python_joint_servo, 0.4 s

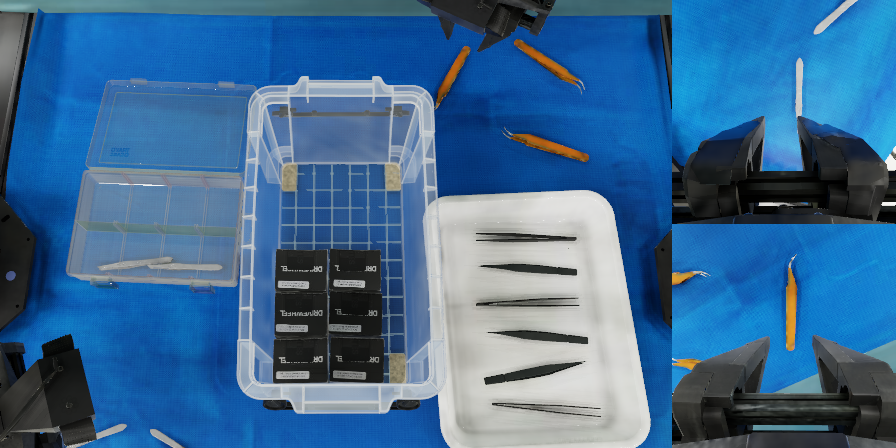R joints -47 23 1 12 71 -115, 290 -144 84, -17 9 -98, 46 89 0, 36. L joints -52 -14 51 15 49 -84, -163 289 73, 7 -20 -98, -93 -37 1, 26. Camera -163 -2 766, 30 2 -95, 2 -100 -1
right.servo_j([-0.828, 0.397, 0.015, 0.212, 1.241, -2.007])
right.gripper.move(0.036)
left.servo_j([-0.911, -0.238, 0.898, 0.261, 0.859, -1.459])
left.gripper.move(0.026)

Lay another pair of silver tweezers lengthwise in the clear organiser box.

right.gripper.move(0.035)
left.servo_j([-0.946, -0.171, 0.866, 0.260, 0.833, -1.500])
left.gripper.move(0.027)
